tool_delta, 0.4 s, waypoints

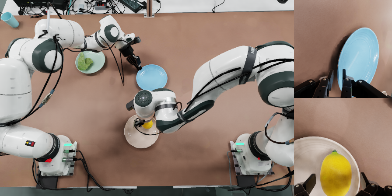R -15 974 251, 2 100 1, 81 -2 59, 88. L -67 986 611, 51 73 -45, 56 -68 -47, 22. Camera 1021, -1 93 38, 100 2 0

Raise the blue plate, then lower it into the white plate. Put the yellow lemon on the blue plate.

R501497512502501500500 L501500514501502500501
